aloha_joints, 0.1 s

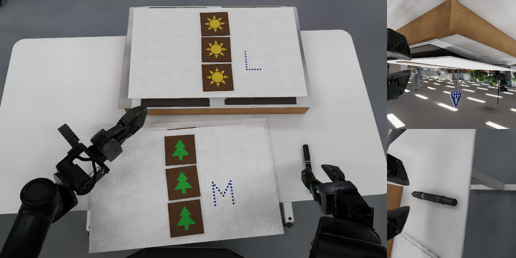R joints 24 -9 -14 -140 -166 -67 -28, 364 -357 67, 67 -3 -74, -11 98 -14, 36. L joints -3 25 -10 -80 107 36 -15, 514 121 100, 75 -65 -5, 6 0 100, 19. Camera 168 -16 867, 36 0 -93, 1 -100 1
[-0.057, 0.442, -0.166, -1.391, 1.860, 0.620, -0.266, 0.19, 0.411, -0.160, -0.247, -2.439, -2.897, -1.162, -0.493, 0.37]

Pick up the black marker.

[-0.057, 0.442, -0.166, -1.391, 1.860, 0.620, -0.266, 0.20, 0.387, -0.150, -0.266, -2.454, -2.904, -1.236, -0.510, 0.38]
